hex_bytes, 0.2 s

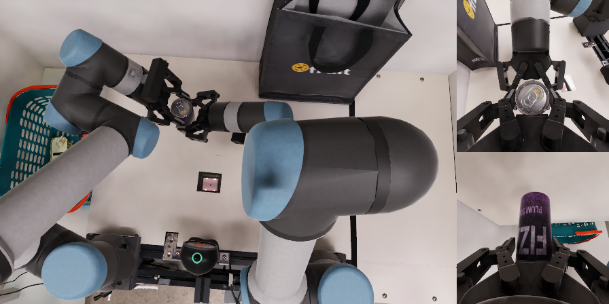R -118 874 298, -82 54 20, -24 1 -97, 61. L -119 816 296, 60 79 -15, -24 0 -97, 53. Camera 1019, 0 98 22, 100 0 0

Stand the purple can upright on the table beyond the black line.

7FE8077FF800800800C1D8007FE7F9800800800D84
